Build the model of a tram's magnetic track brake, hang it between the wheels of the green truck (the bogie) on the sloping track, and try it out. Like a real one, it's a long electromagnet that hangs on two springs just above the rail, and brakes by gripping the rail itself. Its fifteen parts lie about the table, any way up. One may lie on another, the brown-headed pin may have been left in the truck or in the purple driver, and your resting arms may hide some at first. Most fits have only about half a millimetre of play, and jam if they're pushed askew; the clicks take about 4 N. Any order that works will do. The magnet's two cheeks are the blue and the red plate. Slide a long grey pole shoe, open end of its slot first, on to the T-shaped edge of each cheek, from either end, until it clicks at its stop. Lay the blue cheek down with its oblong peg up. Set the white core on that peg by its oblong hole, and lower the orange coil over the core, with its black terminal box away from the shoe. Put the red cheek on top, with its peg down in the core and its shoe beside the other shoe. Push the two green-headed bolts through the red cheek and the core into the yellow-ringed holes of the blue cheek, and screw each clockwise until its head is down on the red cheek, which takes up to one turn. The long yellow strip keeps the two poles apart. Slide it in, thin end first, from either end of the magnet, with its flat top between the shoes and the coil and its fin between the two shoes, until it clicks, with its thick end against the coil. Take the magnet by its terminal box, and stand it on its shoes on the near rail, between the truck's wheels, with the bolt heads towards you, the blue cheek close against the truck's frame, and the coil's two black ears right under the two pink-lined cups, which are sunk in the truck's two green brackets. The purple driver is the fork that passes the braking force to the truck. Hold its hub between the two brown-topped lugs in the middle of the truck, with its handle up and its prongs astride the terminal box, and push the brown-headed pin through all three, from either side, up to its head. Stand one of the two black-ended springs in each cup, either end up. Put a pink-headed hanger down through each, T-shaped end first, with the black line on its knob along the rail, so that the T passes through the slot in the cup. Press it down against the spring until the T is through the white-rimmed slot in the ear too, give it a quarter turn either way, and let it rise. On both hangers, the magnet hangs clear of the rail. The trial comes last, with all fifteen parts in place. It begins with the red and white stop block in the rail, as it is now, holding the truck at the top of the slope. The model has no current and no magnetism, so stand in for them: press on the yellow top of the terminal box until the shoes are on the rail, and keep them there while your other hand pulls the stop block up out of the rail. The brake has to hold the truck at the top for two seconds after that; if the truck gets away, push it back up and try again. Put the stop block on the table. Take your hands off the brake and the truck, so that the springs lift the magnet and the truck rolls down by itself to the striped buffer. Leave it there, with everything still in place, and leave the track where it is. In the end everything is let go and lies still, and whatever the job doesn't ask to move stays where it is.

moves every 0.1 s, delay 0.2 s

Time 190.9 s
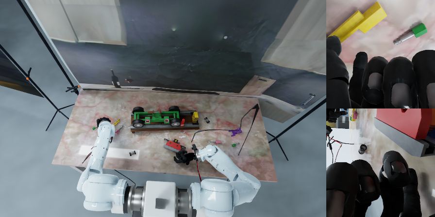C556 R523808363457571555587517546046e599730297 L390801414518597518427501568029e403742302

L503522503
L503518501
L500510501
L500506500
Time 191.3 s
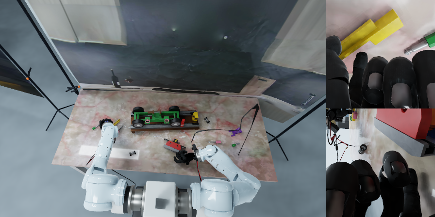C556 R523808363457571555587517546046e599730297 L392809415517597519426500567029e407744305

L500502500
hold
L500500500500500500470
L500500500500500500470
